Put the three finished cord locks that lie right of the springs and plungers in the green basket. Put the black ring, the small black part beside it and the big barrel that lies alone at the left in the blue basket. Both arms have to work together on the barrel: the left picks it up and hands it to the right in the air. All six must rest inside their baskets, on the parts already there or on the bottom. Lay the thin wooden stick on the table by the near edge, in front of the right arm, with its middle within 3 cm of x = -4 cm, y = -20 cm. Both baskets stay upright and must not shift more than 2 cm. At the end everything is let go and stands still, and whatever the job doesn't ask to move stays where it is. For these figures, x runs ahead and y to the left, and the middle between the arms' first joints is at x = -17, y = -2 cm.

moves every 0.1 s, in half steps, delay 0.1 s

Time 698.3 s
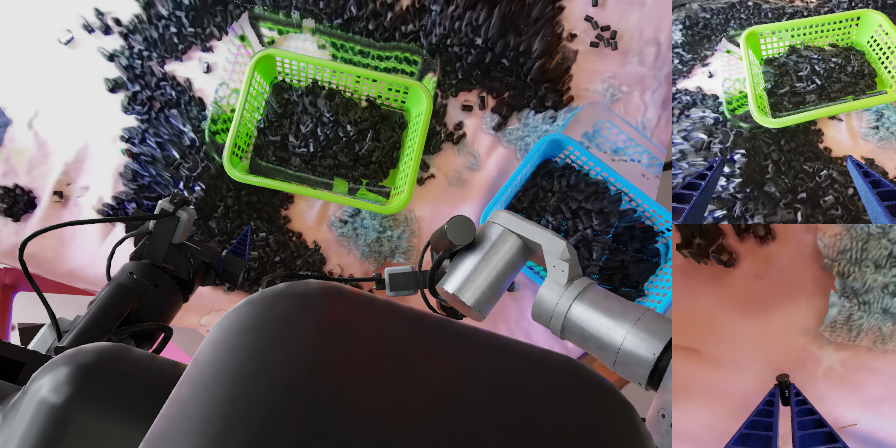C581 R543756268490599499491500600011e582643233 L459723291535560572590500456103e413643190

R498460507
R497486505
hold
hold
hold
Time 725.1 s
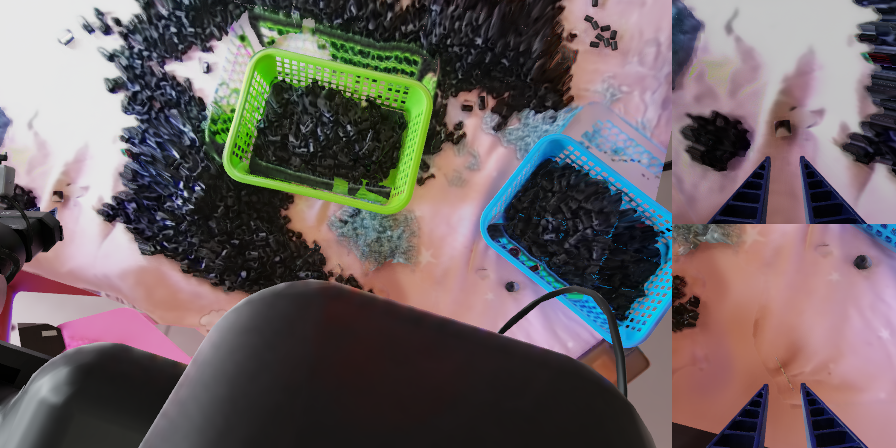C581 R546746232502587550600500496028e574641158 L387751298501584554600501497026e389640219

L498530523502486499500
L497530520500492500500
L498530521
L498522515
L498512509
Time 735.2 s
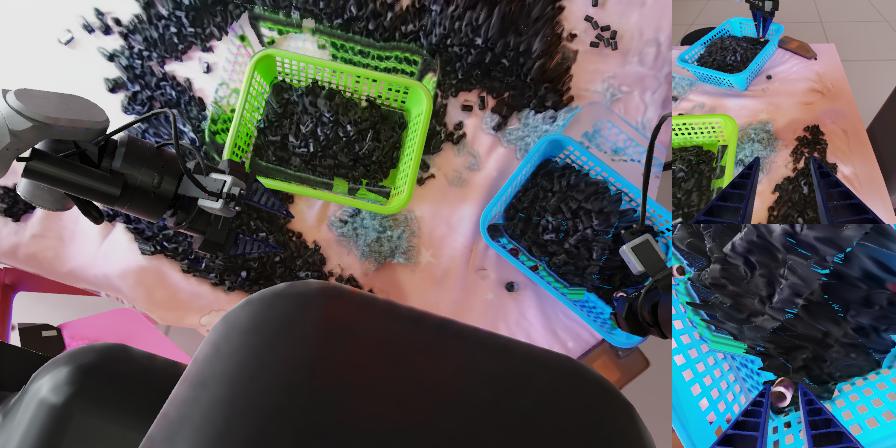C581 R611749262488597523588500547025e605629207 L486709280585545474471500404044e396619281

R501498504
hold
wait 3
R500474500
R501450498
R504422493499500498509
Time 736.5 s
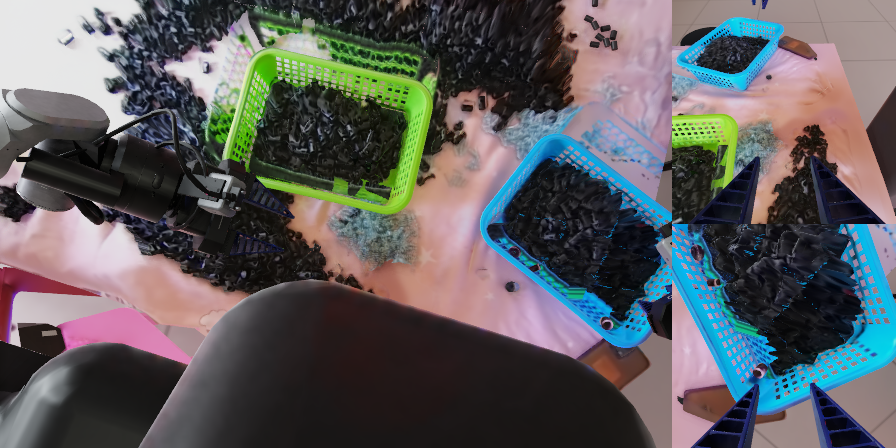C581 R613726261489597523589499546044e613611200 L486709280585545474471500404044e396619281

R497502497
hold
hold
hold
hold
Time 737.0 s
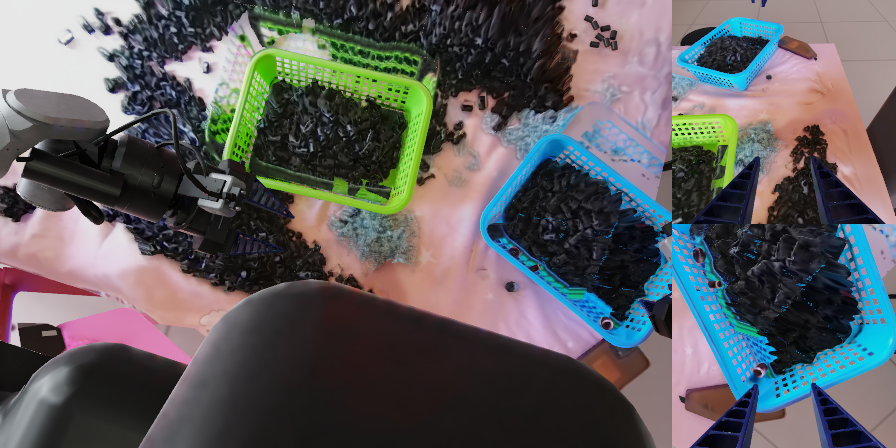C581 R612725261489597523589499546044e613610200 L486709280585545474471500404044e396619281

hold
hold
hold
hold
hold
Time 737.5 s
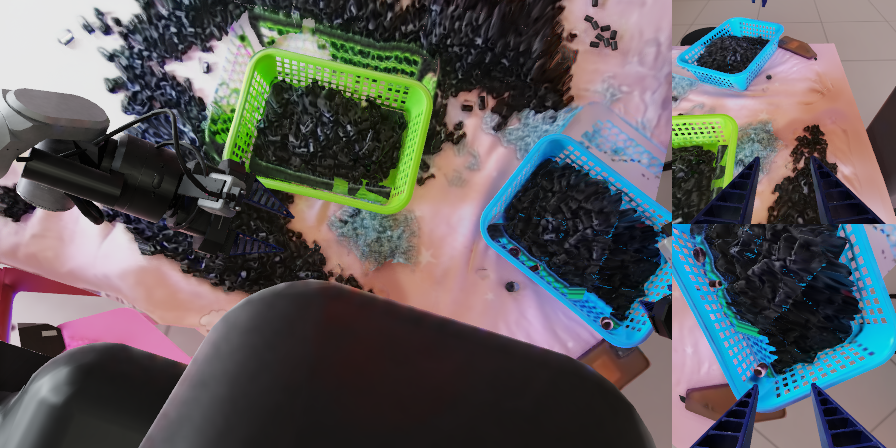C581 R612725261488597523589500546044e613610200 L486709280585545474471500404044e396619281

hold
hold
hold
hold
hold
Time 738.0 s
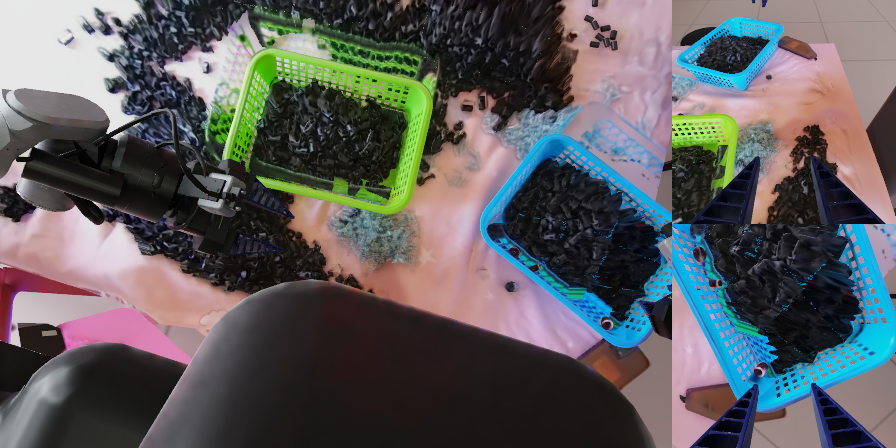C581 R612725261488597523589500546044e613610200 L486709280585545474471500404044e396619281

done
